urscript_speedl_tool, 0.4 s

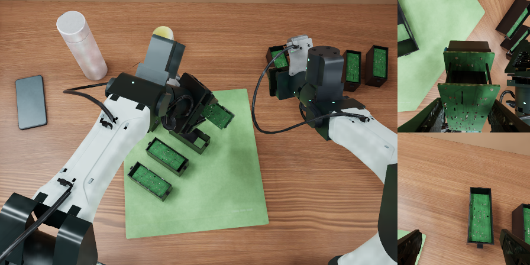R 208 741 439, -21 61 77, 97 0 26, 74. L 21 675 303, 58 78 22, 53 -57 63, 34. Camera 863, 0 94 35, 100 -1 0

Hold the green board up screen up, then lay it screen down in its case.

speedl(in_tool([-0.056, 0.020, 0.067, -0.04, 0.00, 0.03]), a=5) # right
rq_move(54) # right
speedl(in_tool([0.044, -0.084, 0.077, 0.32, -0.18, -0.30]), a=5) # left
rq_move(193) # left
